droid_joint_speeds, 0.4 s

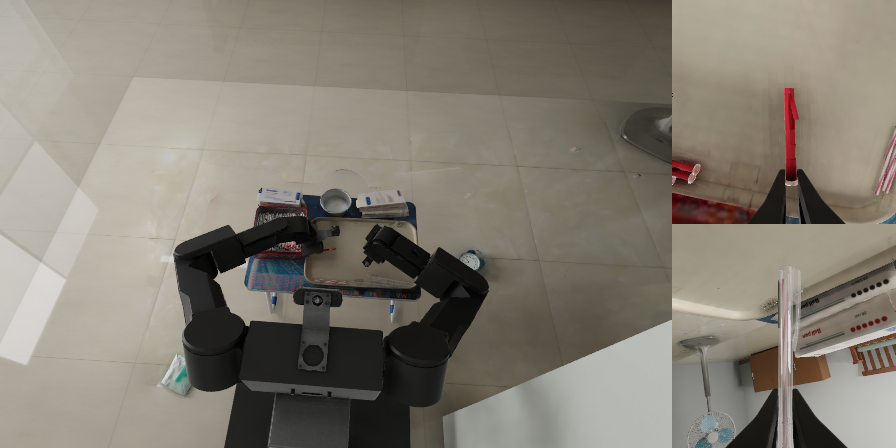R joints -50 29 64 -99 19 86 67, 497 -192 115, 75 -31 -59, 51 83 21, 8. L joints 56 -27 -77 85 58 -20 -64, 442 41 57, 8 -33 -94, -97 -24 0, 7. Camera -180 -43 1248, 52 2 -85, 7 -100 1

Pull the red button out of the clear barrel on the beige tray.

[0.00, -0.03, -0.02, 0.01, -0.02, 0.03, 0.03, 0.95, 0.00, 0.00, 0.00, 0.00, 0.00, 0.00, 0.00, 0.98]
